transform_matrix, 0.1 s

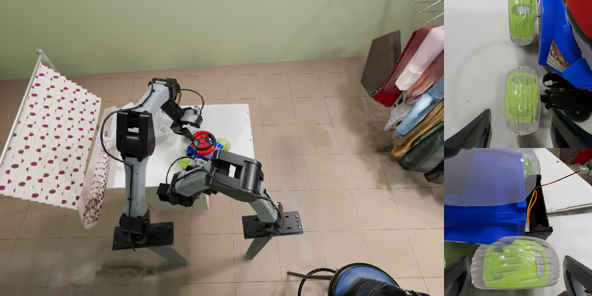R 210 -14 38, 72 -40 -56, -48 -88 1, 88. L 385 33 65, -26 -53 -80, -90 44 0, 56. Camera -196 -41 941, 49 -3 -87, -8 -100 -1
right matrix: 0.500 -0.477 0.723 0.210 -0.257 -0.879 -0.402 -0.014 0.827 0.015 -0.562 0.038; gripper: 0.088
left matrix: -0.353 -0.898 -0.263 0.385 -0.723 0.440 -0.532 0.033 0.593 0.002 -0.805 0.065; gripper: 0.056

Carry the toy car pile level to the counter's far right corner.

right matrix: 0.497 -0.475 0.726 0.210 -0.260 -0.880 -0.397 -0.013 0.828 0.009 -0.561 0.039
left matrix: -0.352 -0.898 -0.265 0.384 -0.723 0.441 -0.532 0.034 0.595 0.004 -0.804 0.062
